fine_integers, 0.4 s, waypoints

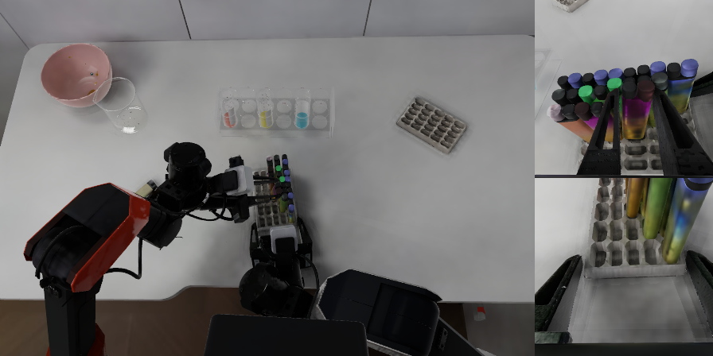R 277 10 14, 92 14 -36, 14 -99 -2, 78. L 327 17 77, 19 -94 -29, -97 -14 -19, 22. Camera 8 -15 868, 40 5 -92, 3 -100 -4
27699,1014,1413,-25106,-1622,-17169,7751,32720,1680,7690,14852,-14861,13049,2180

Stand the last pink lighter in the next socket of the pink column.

27698,990,1432,-25093,-1614,-17168,6596,32981,2112,6770,15052,-13796,12412,0
